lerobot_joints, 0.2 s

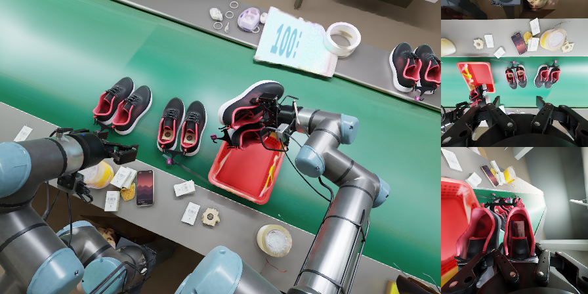R joints 75 -70 89 -103 -33 6, 673 -23 279, 16 83 -54, 33 47 82, 74. L joints 72 -127 112 -104 -82 -16, 373 265 426, 50 -1 -87, 1 100 -1, 88. Camera 280 -55 1025, 28 12 -95, 38 -92 0
{"right_j1.pos": 74.9, "right_j2.pos": -69.6, "right_j3.pos": 89.0, "right_j4.pos": -102.7, "right_j5.pos": -33.0, "right_j6.pos": 5.5, "right_grip.pos": 85, "left_j1.pos": 71.9, "left_j2.pos": -127.0, "left_j3.pos": 112.0, "left_j4.pos": -103.7, "left_j5.pos": -81.9, "left_j6.pos": -15.6, "left_grip.pos": 100}

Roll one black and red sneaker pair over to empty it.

{"right_j1.pos": 75.4, "right_j2.pos": -62.6, "right_j3.pos": 101.0, "right_j4.pos": -123.7, "right_j5.pos": -3.2, "right_j6.pos": -3.4, "right_grip.pos": 40, "left_j1.pos": 71.9, "left_j2.pos": -127.0, "left_j3.pos": 112.0, "left_j4.pos": -103.7, "left_j5.pos": -81.9, "left_j6.pos": -15.6, "left_grip.pos": 100}
